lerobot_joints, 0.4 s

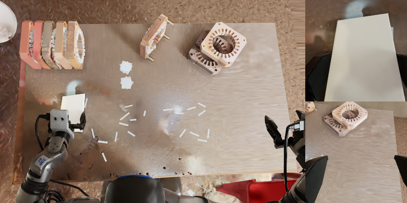R joints 38 -94 -95 12 45 74 64, 232 -367 244, 79 13 -60, 16 -99 -1, 82. L joints 3 65 20 -34 -88 51 34, 278 232 17, 78 -5 -62, -6 -100 1, 77. Camera 146 -3 860, 20 -5 -98, -1 -100 5
{"right_j1.pos": 38.0, "right_j2.pos": -94.3, "right_j3.pos": -94.6, "right_j4.pos": 12.3, "right_j5.pos": 45.0, "right_j6.pos": 74.0, "right_j7.pos": 64.4, "right_grip.pos": 100, "left_j1.pos": 3.1, "left_j2.pos": 64.6, "left_j3.pos": 20.0, "left_j4.pos": -34.3, "left_j5.pos": -87.8, "left_j6.pos": 51.2, "left_j7.pos": 34.2, "left_grip.pos": 94}

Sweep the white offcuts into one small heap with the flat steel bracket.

{"right_j1.pos": 38.0, "right_j2.pos": -94.3, "right_j3.pos": -94.6, "right_j4.pos": 12.3, "right_j5.pos": 45.0, "right_j6.pos": 74.0, "right_j7.pos": 64.4, "right_grip.pos": 100, "left_j1.pos": -5.9, "left_j2.pos": 64.9, "left_j3.pos": 8.4, "left_j4.pos": -38.4, "left_j5.pos": -89.2, "left_j6.pos": 54.0, "left_j7.pos": 36.0, "left_grip.pos": 75}
